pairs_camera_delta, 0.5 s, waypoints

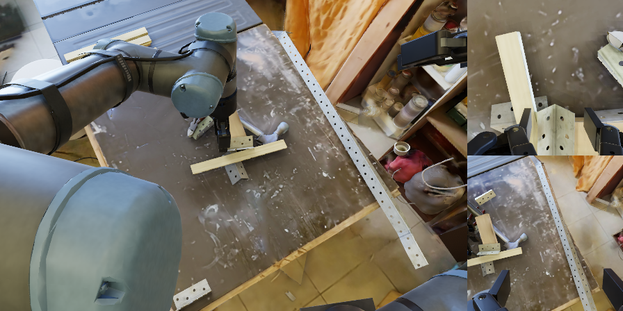R 275 -131 460, -11 -6 99, 99 -7 10, 87. L -30 -39 825, 0 61 79, -16 -78 60, 53. Camera 779, 6 -44 -90

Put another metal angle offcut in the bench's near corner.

R: grip=+1 | L: position x=+0 y=+11 z=+13 rotation rx=-0.4 ry=+0.0 rz=+0.0 grip=-41
